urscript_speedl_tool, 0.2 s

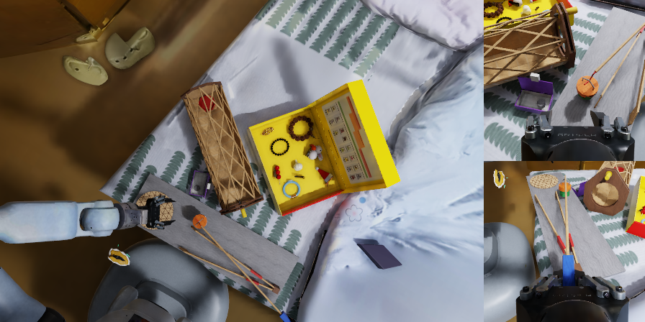R 146 1289 -451, -48 70 52, 72 -1 69, 18. L -227 1301 -100, 52 85 0, -2 1 -100, 62. Camera 1460, 0 100 5, 100 0 0

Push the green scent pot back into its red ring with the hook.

speedl(in_tool([-0.079, -0.054, -0.078, -0.16, 0.01, 0.15]), a=5) # right
rq_move(255) # right
speedl(in_tool([0.006, -0.016, 0.013, 0.12, 0.04, -0.19]), a=5) # left
rq_move(119) # left
